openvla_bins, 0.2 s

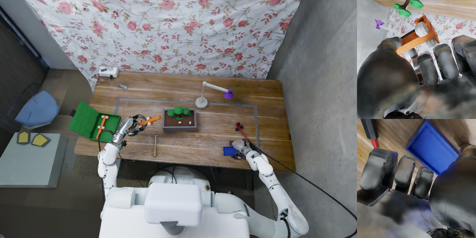R 366 216 1433, -26 45 86, 1 89 -46, 72, tips 23 -118 250, 22 -205 249, 29 -143 144, 51 -139 138, 63 -149 117. L -190 20 1244, 83 -4 56, -24 -93 28, 14, tips -39 157 226, -39 181 226, -14 157 133, 6 159 130, 24 168 117. Camera 1392, -1 -46 -89

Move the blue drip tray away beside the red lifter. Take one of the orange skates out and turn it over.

128 128 128 128 128 128 202 128 128 128 128 128 128 128 128 128 128 128 128 128 128 128 136 128 122 135 133 134 0 128 128 128 128 128 128 128 128 128 128 128 128 128 128 128
